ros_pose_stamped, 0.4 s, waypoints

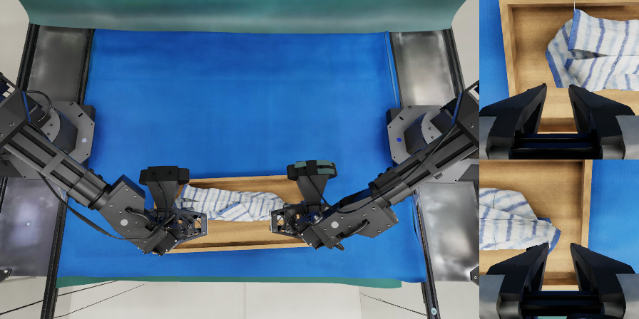R -184 -133 53, 24 1 -97, 5 -100 0, 23. L -195 142 50, 26 2 -97, 4 -100 -1, 23. Camera -278 8 790, 29 -1 -96, 1 -100 1
right_pose: {position: {x: -0.1839, y: -0.1334, z: 0.0527}, orientation: {x: -0.992, y: -0.027, z: -0.123, w: 0.002}}
right_gripper: {position: 0.0230}
left_pose: {position: {x: -0.1945, y: 0.1418, z: 0.0500}, orientation: {x: -0.991, y: -0.021, z: -0.132, w: 0.005}}
left_gripper: {position: 0.0225}

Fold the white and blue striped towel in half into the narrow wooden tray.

right_pose: {position: {x: -0.1828, y: -0.1339, z: 0.0680}, orientation: {x: -0.992, y: -0.026, z: -0.124, w: 0.004}}
right_gripper: {position: 0.0242}
left_pose: {position: {x: -0.1948, y: 0.1417, z: 0.0682}, orientation: {x: -0.991, y: -0.018, z: -0.129, w: 0.001}}
left_gripper: {position: 0.0245}
